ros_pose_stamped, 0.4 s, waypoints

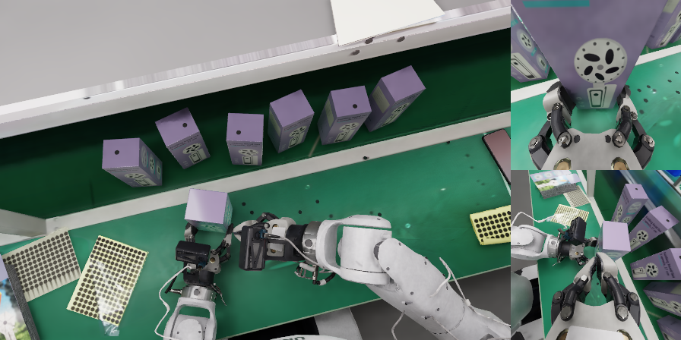R 293 23 214, 33 82 -47, 94 -31 12, 0. L 342 85 57, 92 -35 -17, -35 -94 0, 81. Camera 234 3 921, 24 -6 -97, -22 -97 0
right_pose: {position: {x: 0.2927, y: 0.0227, z: 0.2140}, orientation: {x: -0.675, y: -0.530, z: -0.444, w: 0.257}}
right_gripper: {position: 0.0000}
left_pose: {position: {x: 0.3416, y: 0.0848, z: 0.0572}, orientation: {x: 0.753, y: -0.136, z: 0.633, w: 0.115}}
left_gripper: {position: 0.0805}

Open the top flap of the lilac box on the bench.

right_pose: {position: {x: 0.2920, y: 0.0321, z: 0.2119}, orientation: {x: -0.673, y: -0.532, z: -0.443, w: 0.258}}
left_pose: {position: {x: 0.3407, y: 0.0827, z: 0.0544}, orientation: {x: 0.754, y: -0.138, z: 0.632, w: 0.115}}
left_gripper: {position: 0.0601}
